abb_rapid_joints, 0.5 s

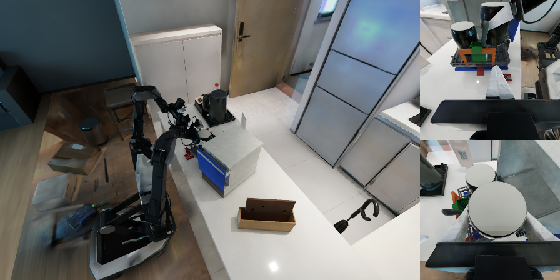R joints 55 121 -96 20 -45 38, 380 -3 213, 83 0 -56, -1 -100 -3, 93. L joints -6 102 -38 -31 -63 34, 329 165 182, 30 -92 -26, -95 -31 -1, 0. Camera 87 -825 1055, 27 66 -70, 93 -38 0
T_ROB_R: MoveAbsJ [55.2,121.0,-95.9,20.5,-44.7,37.7], vmax, fine, tool0;
T_ROB_R: g_MoveTo 93.3;
T_ROB_L: MoveAbsJ [-5.5,102.4,-37.8,-31.0,-63.1,34.4], vmax, fine, tool0;
T_ROB_L: g_MoveTo 0.0;

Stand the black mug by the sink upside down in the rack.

T_ROB_R: MoveAbsJ [54.6,122.0,-92.1,16.4,-45.3,36.7], vmax, fine, tool0;
T_ROB_R: g_MoveTo 52.2;
